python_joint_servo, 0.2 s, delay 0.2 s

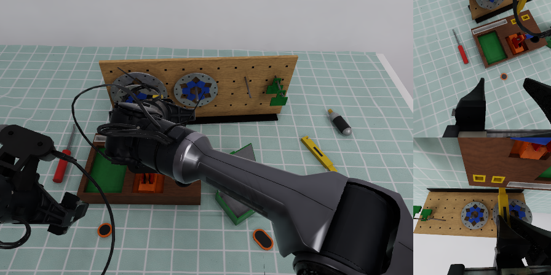R joints 58 134 -122 -49 59 -108, 429 113 135, 75 -2 -67, -2 100 -5, 17. L joints -5 62 -35 -15 40 28, 246 255 125, 45 -17 -88, -36 -93 0, 81. Camera 34 32 551, 63 -2 -78, 0 -100 3
right.servo_j([1.017, 2.344, -2.137, -0.849, 1.030, -1.879])
right.gripper.move(0.017)
left.servo_j([-0.095, 1.074, -0.615, -0.265, 0.691, 0.487])
left.gripper.move(0.081)

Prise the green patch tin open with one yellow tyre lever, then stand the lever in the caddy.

right.servo_j([1.013, 2.330, -2.073, -0.874, 1.010, -1.831])
right.gripper.move(0.000)
